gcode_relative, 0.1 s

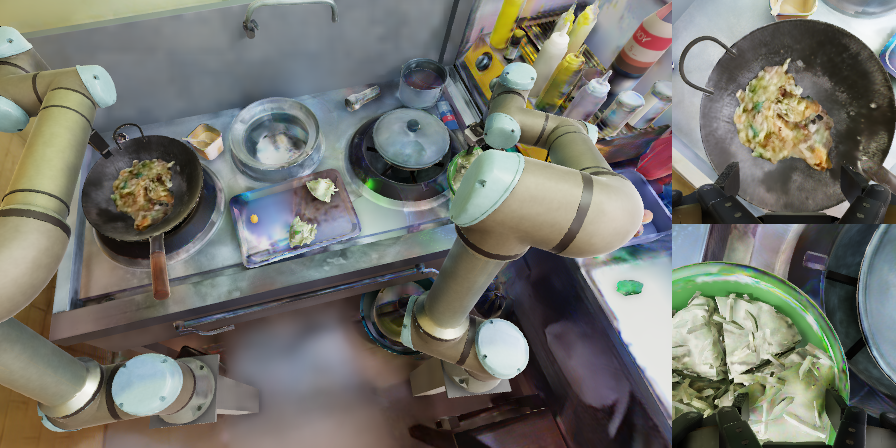R 546 -494 140, 1 0 -100, 92 39 0, 66. L 577 549 291, 0 -1 -100, -64 -77 0, 87. Camera -105 -26 1051, 47 -3 -88, -9 -100 -2

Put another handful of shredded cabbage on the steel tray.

T1 G91 G1 X0.2 Y0.0 Z-6.1 A0.0 B0.0 C0.0 S66.2
T2 G91 G1 X0.0 Y0.0 Z0.0 A0.0 B0.0 C0.0 S87.4
